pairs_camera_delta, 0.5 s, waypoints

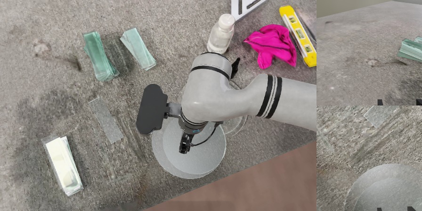R 69 82 680, -1 35 94, 21 -91 35, 47. L -423 28 596, 30 -49 82, 92 37 -11, 62. Camera 705, 1 -36 -93

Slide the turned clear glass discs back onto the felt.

R: position x=-100 y=-9 z=+17 rotation rx=-0.3 ry=-2.0 rz=-3.7 grip=-11
